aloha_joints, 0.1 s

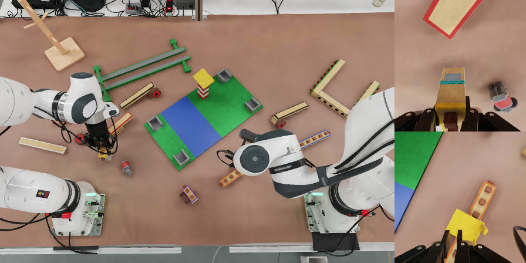R joints 129 -15 -54 -153 -38 136 135, 130 -148 123, 20 -10 -97, -46 -89 0, 15. L joints -10 -7 -13 -163 -12 127 -8, 191 417 69, -50 3 -87, -7 -100 0, 32. Camera -87 15 1036, 35 1 -94, -1 -100 -1
[-0.182, -0.119, -0.219, -2.847, -0.201, 2.214, -0.146, 0.37, 2.246, -0.268, -0.939, -2.665, -0.669, 2.367, 2.353, 0.17]

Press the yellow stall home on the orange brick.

[-0.182, -0.119, -0.219, -2.847, -0.201, 2.214, -0.146, 0.01, 2.213, -0.392, -0.969, -2.724, -0.741, 2.405, 2.174, 0.00]
